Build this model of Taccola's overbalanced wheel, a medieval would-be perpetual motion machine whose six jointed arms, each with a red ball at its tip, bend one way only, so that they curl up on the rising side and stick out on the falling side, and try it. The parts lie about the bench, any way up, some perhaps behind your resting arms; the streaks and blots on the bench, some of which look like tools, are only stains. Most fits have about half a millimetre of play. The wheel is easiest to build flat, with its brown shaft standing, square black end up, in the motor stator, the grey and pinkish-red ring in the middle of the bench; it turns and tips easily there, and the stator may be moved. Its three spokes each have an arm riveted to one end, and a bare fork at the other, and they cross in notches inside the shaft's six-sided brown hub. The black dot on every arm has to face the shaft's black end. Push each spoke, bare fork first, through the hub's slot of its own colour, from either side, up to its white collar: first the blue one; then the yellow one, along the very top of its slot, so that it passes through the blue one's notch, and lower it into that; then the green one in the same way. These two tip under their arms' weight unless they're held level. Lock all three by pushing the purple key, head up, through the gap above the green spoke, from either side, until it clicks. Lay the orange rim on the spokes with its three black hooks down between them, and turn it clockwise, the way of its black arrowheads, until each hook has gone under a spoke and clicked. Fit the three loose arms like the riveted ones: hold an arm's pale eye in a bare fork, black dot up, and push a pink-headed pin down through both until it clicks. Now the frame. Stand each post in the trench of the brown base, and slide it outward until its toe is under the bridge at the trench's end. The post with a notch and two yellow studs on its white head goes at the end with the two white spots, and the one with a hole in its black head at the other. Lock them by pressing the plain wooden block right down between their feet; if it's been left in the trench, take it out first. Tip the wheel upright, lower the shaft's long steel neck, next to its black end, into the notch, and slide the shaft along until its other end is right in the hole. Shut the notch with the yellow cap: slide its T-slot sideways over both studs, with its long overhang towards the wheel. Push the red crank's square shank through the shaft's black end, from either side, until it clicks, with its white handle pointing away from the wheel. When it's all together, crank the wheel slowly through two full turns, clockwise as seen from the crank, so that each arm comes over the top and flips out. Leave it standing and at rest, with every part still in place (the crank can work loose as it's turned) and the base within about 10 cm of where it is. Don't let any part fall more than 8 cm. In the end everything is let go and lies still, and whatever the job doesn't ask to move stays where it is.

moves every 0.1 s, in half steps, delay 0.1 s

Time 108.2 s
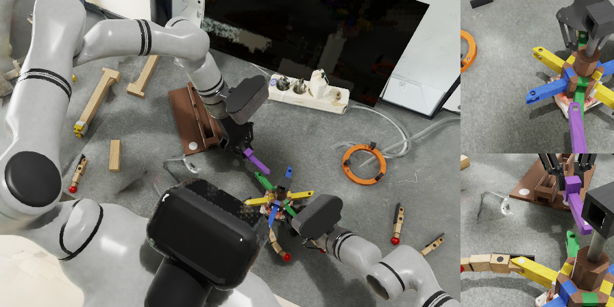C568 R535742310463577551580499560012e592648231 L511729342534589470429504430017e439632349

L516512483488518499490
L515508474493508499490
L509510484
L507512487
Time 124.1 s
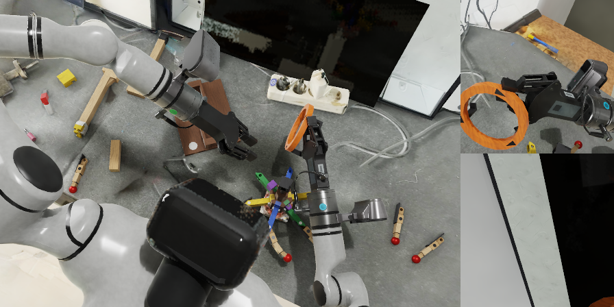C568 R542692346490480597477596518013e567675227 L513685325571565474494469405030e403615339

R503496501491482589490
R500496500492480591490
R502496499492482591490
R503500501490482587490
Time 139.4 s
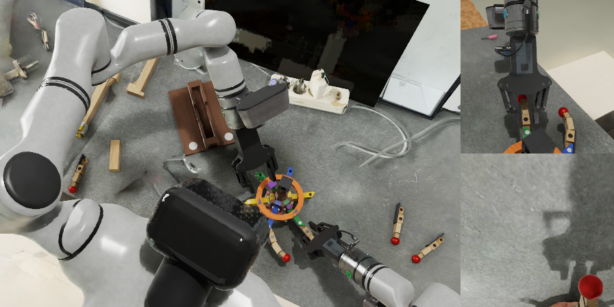C568 R544738299458572556421501439026e597636225 L519711317529575441414494450047e447638347

R490490507 L506452515516484512500e491458509
R490490507 L512450510517476518500e502452508
R492490506 L520460503519476515500
R492490506 L520474503521476514500
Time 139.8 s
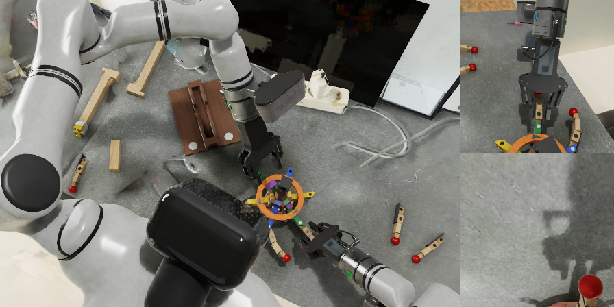C568 R544738299458571556421501439026e597636225 L521699319529585455426490434047e446627349

R492490506 L520488499519474515500
R492490506 L523498497521474514500
R492490506 L518510495520476512500
R494492506 L516512496516480509500
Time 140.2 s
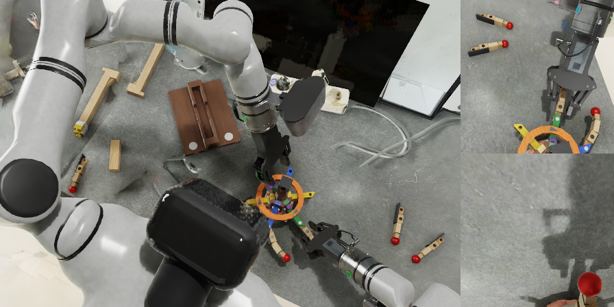C568 R543737299458571556421501439026e597636225 L526697318527592473443493418047e451618349

R496494505 L510512497513486507500
R497496504 L506512494509490504500
L501514497507490505500
L499516498507490505500
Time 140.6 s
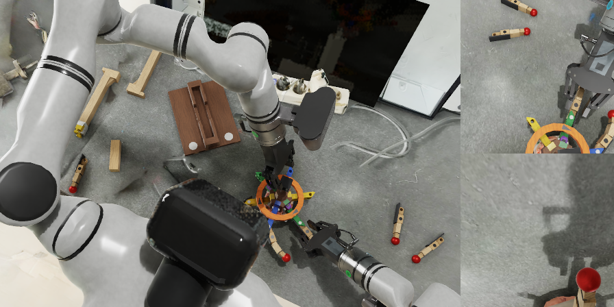C568 R543736299457570557421501439026e597636225 L528700317525595483453497412047e457614347

L501516497508490502500
L499516498508490502500
L500510500505496504500
L497504499
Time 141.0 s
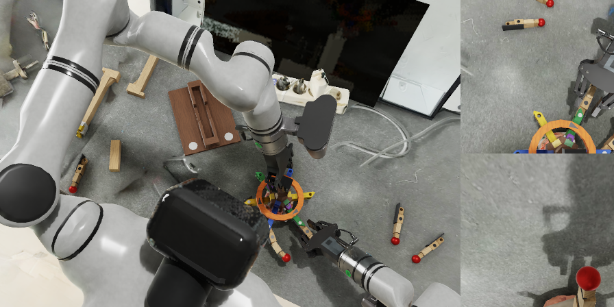C568 R543736300457570557421501439026e597636225 L529702317524596490461500408047e460613346

Re498506492 L496502500
Re498506492 L496502500
R500504496 L496502500
R498504496 L496502500e496510502
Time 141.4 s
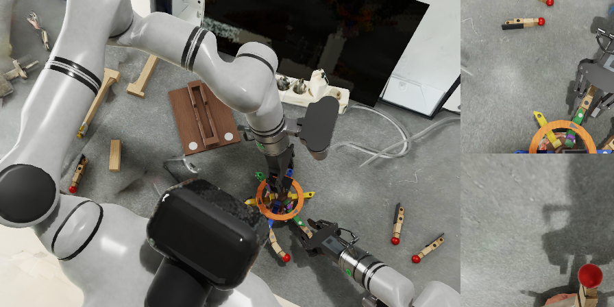C568 R543736300457570557421501439026e597636224 L529702317524597490460500408047e461613346

L494502501e496510502
L494504501
L494504501
L496502500
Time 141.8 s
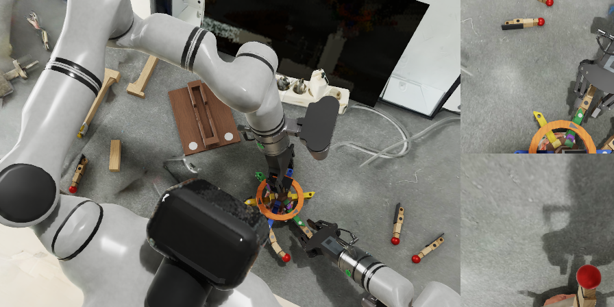C568 R542736300457570557421501439026e597635223 L529702317524597490460500408047e461614346

L496502500
L494502501
L496502500
L496502500
L496502502
L496502502
L496502500
L496502500
L496502500
L496502500
L496502500
L496502500
L496502502
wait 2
R526476484
R551452468
R570442465
R568440466
R565438465
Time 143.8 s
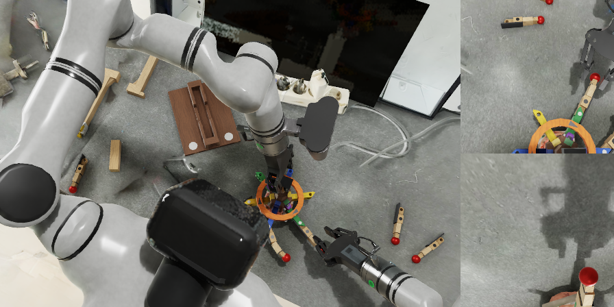C568 R552728293457570557420500439026e599624221 L529702317523597490460500408047e461614346

R565438465
R541464478
R518490491
R496498497
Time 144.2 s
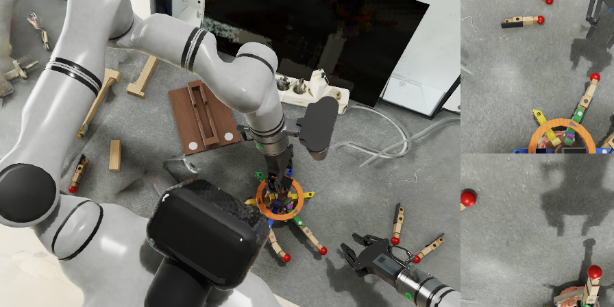C568 R562719288458570557421501439026e598612218 L529702317523597490460500408047e461614346

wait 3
R498500501e501500502
R500502500501496497500e501502502
R503506501503494494500e500504500
R506508503506492490500e500506500
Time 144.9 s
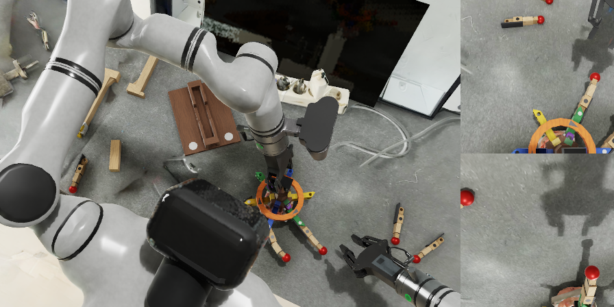C568 R562719288457570556421501438026e598612217 L529702317523597490460500408047e461614346

R509512504506490486500e500508500
R512514505508486482500e502508499
R509516504509482479500e501510497
R511520503510482476500e501512497
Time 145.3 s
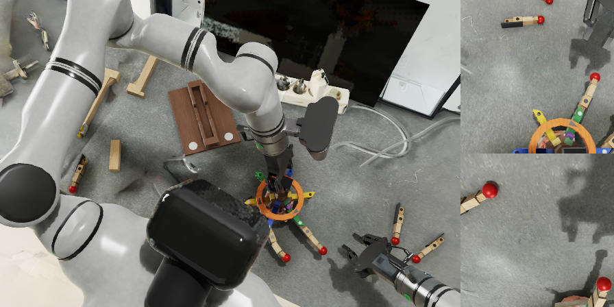C568 R563722289460572557429515431026e598614217 L529702317523597490460500408047e461614346

R514522504511480474500e501512497
R514522504509480475500e501514497
R514522504511476469500e501514497
R515524503512474467500e500516496
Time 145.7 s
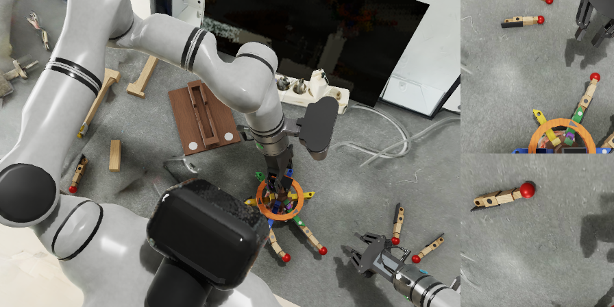C568 R567726289466575557447535423026e599616217 L529702317523597490460500408047e461614346

R516522505510474468500e500516496
R518522504509472466500e500518496
R520524503508470464500e500518496
R520524503508468464500e498520496
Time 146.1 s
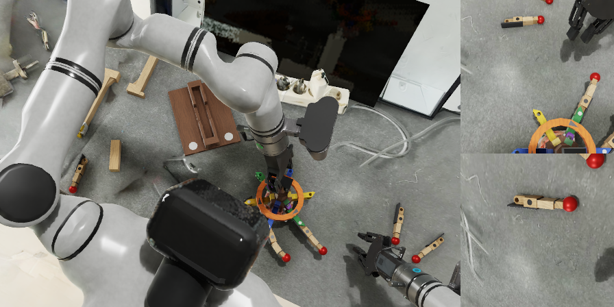C568 R571731290475579556476551418026e598620216 L529702317523597490460500408047e461614346

R520522503508468464500e498520496
R523522501507466462500e497520495
R525522500506466460500e498518496
R524518503506466460500e497520495
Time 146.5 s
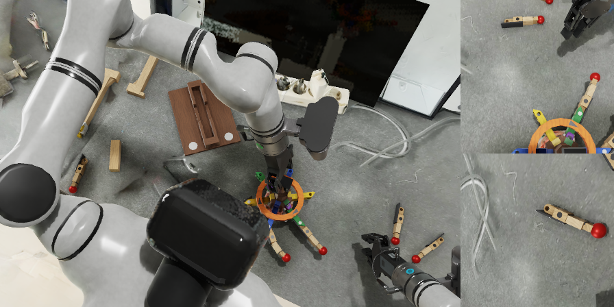C568 R576736291484582555512557419026e598623215 L529702317523597490460500408047e461614346

R523518501503468462500e497520495
R522518499501468463500e496520493
R524516498499472469500e495522491
R522516495499472469500e495520491
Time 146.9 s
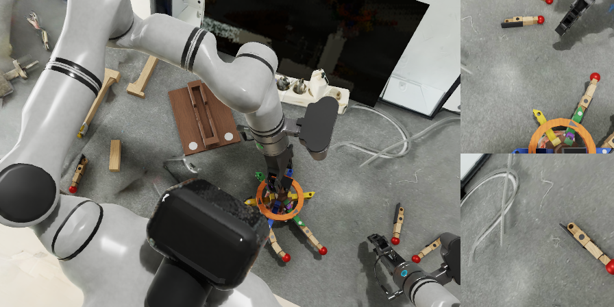C568 R582739291494584554550550429026e598627214 L529702317523597490460500408047e461614346

R527514495496474468500e496518493
R524512494495470466500e496518493
R520510496497476472500e494516494
R521510493495476473500e495516496
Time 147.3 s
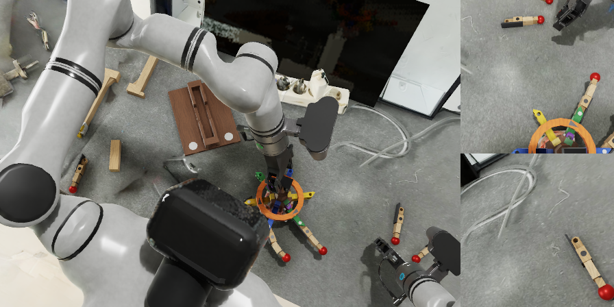C568 R588742290503585552574533442026e597631212 L529702317523597490460500408047e461614346

R520508494495476473500e495514496
R515508494495478478500e495514496
R515508494493478479500e495512496
R515506494495484482500e495512496
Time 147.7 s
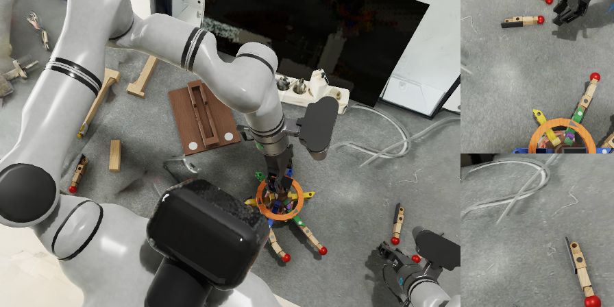C568 R592743289510586550589515456026e596633211 L529702317523597490460500408047e461614346

R514504492496486484500e495510496
R511502494495488487500e498508496
R508502498497490490500e497506499
R504502498497494495500e497506499
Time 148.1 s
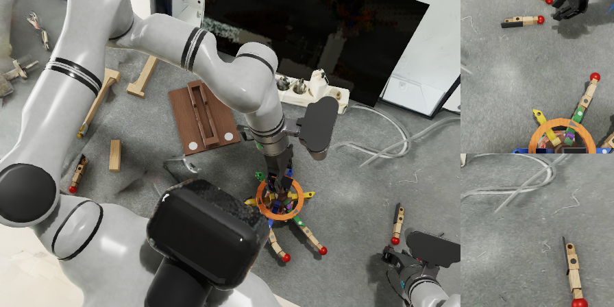C568 R595744287515586548594503465026e595635210 L529702317523597490460500408047e461614346

R504502498497496495500e500504500
Re500502500
hold
hold
